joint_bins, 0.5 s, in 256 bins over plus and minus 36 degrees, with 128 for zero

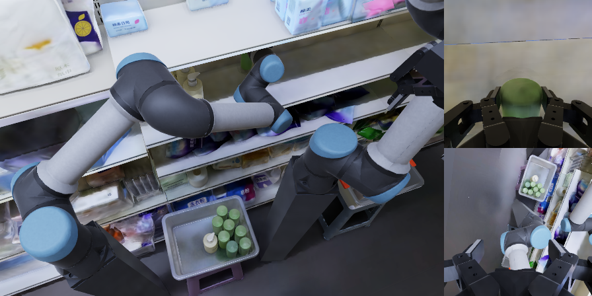R joints -132 -112 66 -40 -95 14, -196 -268 602, 10 -2 -99, 96 27 9, 85. L joints -185 -29 63 -171 -29 -39, 546 -358 159, 93 -13 -33, -14 -99 1, 51. Camera -327 66 939, 49 -17 -85, -34 -94 0

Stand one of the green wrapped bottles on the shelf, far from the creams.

128 128 128 128 128 128 255 128 129 128 127 128 128 34
